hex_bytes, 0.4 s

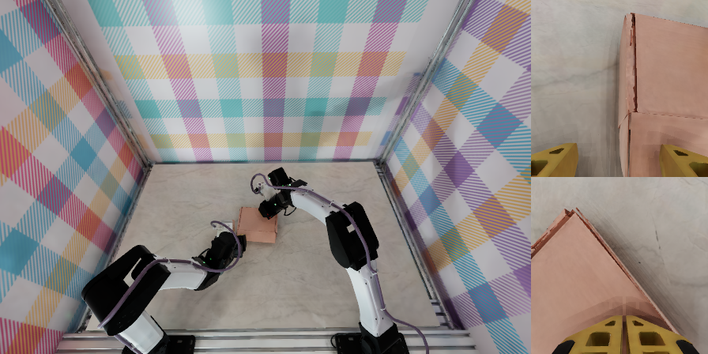R -16 806 496, -51 84 17, 67 27 69, 0. L -125 817 392, 16 59 79, 98 -18 -6, 49. Camera 860, -1 77 64, 100 1 0

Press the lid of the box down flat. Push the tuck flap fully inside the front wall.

800800800800800800FFF7F97F8802800800800773
